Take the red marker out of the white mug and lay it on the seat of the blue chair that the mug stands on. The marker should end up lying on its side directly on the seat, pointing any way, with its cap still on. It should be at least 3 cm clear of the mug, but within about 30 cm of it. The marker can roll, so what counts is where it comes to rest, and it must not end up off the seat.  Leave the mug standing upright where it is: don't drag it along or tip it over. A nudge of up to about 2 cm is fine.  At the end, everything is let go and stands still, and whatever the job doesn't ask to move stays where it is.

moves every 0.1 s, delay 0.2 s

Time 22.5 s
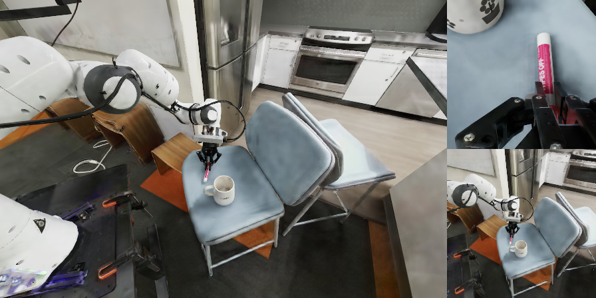C545 R478670381490580440402501518017e424542348

R499500498
R499499498
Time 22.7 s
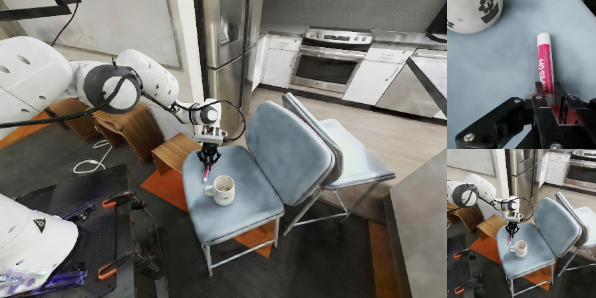C545 R477670381490580441402501518017e424542348

R500499498
R499499498
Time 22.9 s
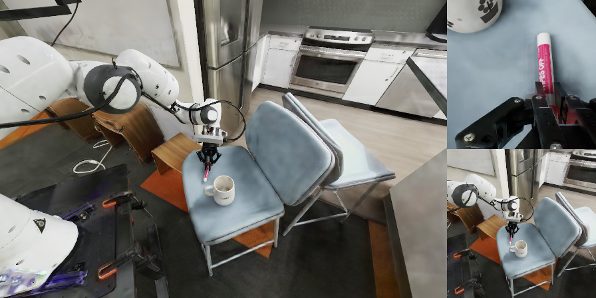C545 R477670381489580441402500518017e424542348

R499499498500500500519
R499499499500500500519
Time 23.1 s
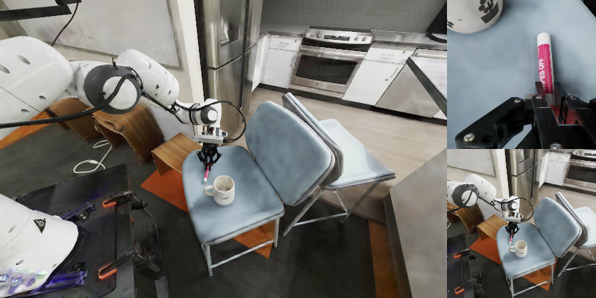C545 R477670381489580441402500518017e424542348

R499498500500500500519
R499498501500500500510
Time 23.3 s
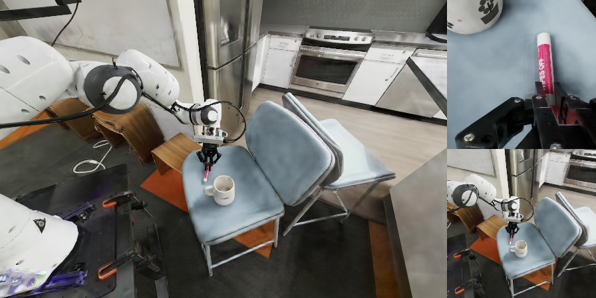C545 R477670381489580441402500518021e424542348

R500485504500500500510
R501472507500500500509
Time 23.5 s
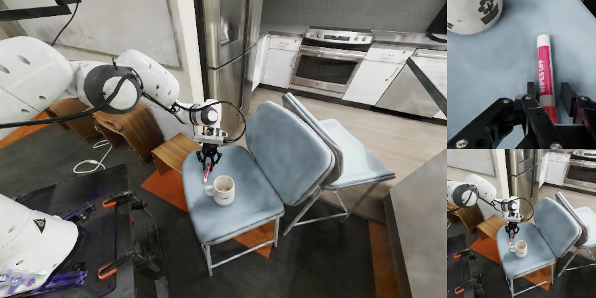C545 R477670381489580440402500518035e424542348

R501461509500500500521
R501453509500500500514
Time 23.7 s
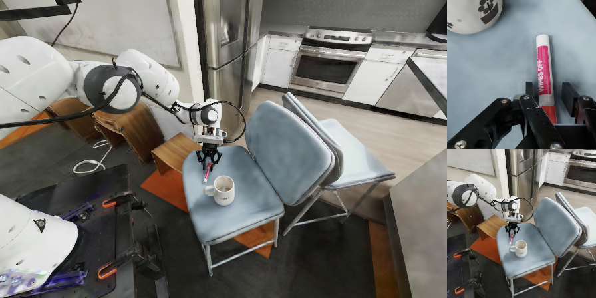C545 R477669381489580441402500518041e424541348

R500451509499500500527
R499452507499500500517
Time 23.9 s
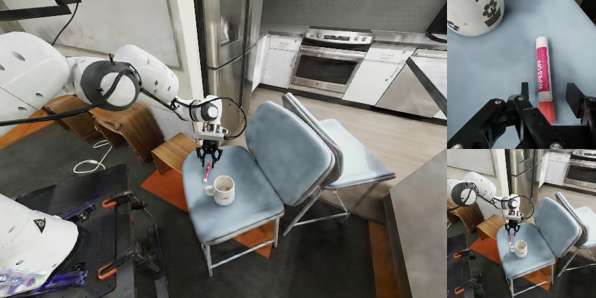C545 R478665383489580441402500518052e424538348

R499455506499500500530
R498458506499499500522
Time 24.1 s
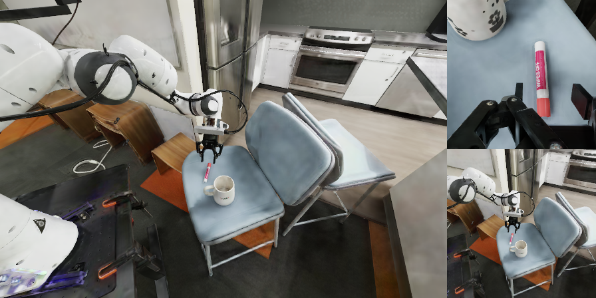C545 R478658385488580442402500519063e424534348

R498471503498499500512
R498482500
